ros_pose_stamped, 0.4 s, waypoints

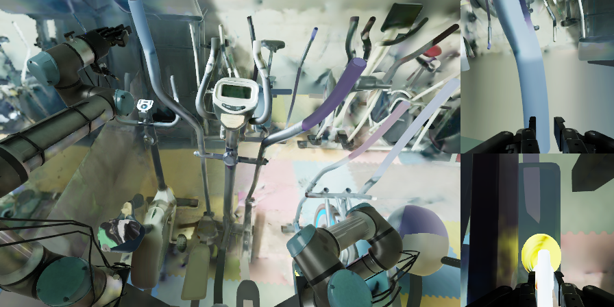R 251 -559 418, 2 -4 -100, 3 100 -4, 25. L 701 338 1600, 93 -37 0, 37 93 1, 25. Camera -96 -59 1912, 64 2 -77, 4 -100 2
right_pose: {position: {x: 0.2507, y: -0.5586, z: 0.4180}, orientation: {x: 0.016, y: 1.000, z: -0.020, w: 0.009}}
right_gripper: {position: 0.0254}
left_pose: {position: {x: 0.7007, y: 0.3381, z: 1.6001}, orientation: {x: 0.134, y: 0.695, z: -0.130, w: 0.695}}
left_gripper: {position: 0.0251}

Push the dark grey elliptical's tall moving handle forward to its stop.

right_pose: {position: {x: 0.2508, y: -0.5578, z: 0.4181}, orientation: {x: 0.017, y: 1.000, z: -0.020, w: 0.009}}
right_gripper: {position: 0.0002}
left_pose: {position: {x: 0.7007, y: 0.3381, z: 1.6001}, orientation: {x: 0.135, y: 0.694, z: -0.131, w: 0.695}}
left_gripper: {position: 0.0248}
